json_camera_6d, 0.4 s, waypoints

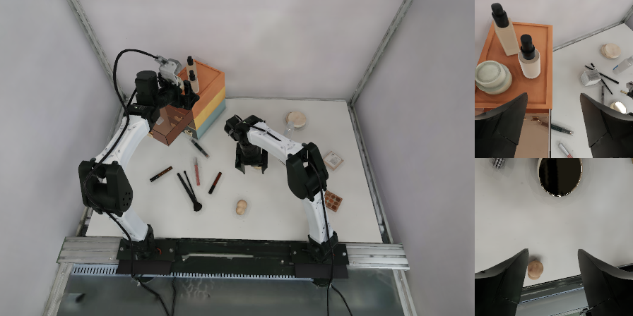R 64 46 1031, 19 41 89, 98 -2 -20, 69. L -179 -235 952, 53 -53 66, 85 39 -36, 76. Camera 989, 1 -52 -86
{"right": {"position": [0.064, 0.046, 1.031], "rotation": [0.065, -0.912, 0.405, 0.981, -0.017, -0.196], "gripper": 0.069}, "left": {"position": [-0.179, -0.235, 0.952], "rotation": [0.065, -0.749, -0.660, 0.846, 0.393, -0.362], "gripper": 0.076}}

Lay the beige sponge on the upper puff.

{"right": {"position": [0.036, 0.113, 0.981], "rotation": [0.148, -0.988, -0.048, 0.933, 0.155, -0.323], "gripper": 0.062}, "left": {"position": [-0.066, -0.161, 0.951], "rotation": [0.197, -0.931, -0.306, 0.859, 0.314, -0.403], "gripper": 0.076}}
